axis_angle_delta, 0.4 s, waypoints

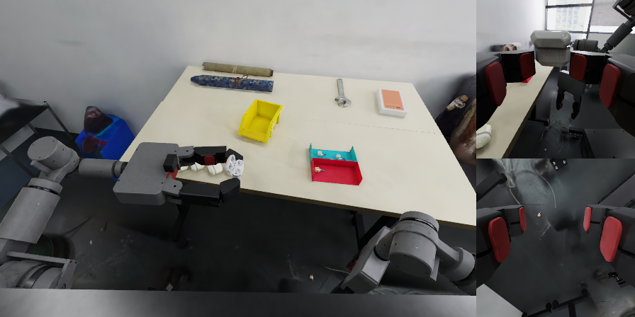R 360 -360 464, 1 0 -100, -73 68 0, 106. L 493 9 898, -6 -100 0, -100 6 1, 36. Base. Camera 138 0 1351, 67 2 -74, 2 -100 -1

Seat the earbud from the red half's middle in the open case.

right position: 0.0 0.0 -1.2; rotation: -0.68 0.65 0.33 0.1
left position: 0.1 0.0 0.0; rotation: -0.01 -0.98 -0.19 0.1; gripper: 2.7
base: 0.0 0.0 0.0
